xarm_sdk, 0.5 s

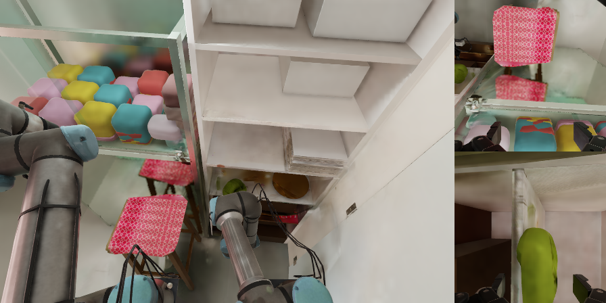R 559 -46 -304, 98 -9 -18, 18 -1 98, 82. L 379 471 402, 44 -1 -90, 2 100 0, 87. Camera -52 6 917, 64 -1 -77, 1 -100 2
right.set_servo_cartesian([559.2, -45.7, -303.8, 100.2, 0.3, 84.8])
right.set_gripper_position(797)
left.set_servo_cartesian([379.1, 470.9, 402.2, -180.0, 26.4, 178.9])
left.set_gripper_position(845)

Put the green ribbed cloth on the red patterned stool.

right.set_servo_cartesian([596.6, -52.8, -306.1, 100.2, 0.2, 84.8])
right.set_gripper_position(794)
left.set_gripper_position(846)
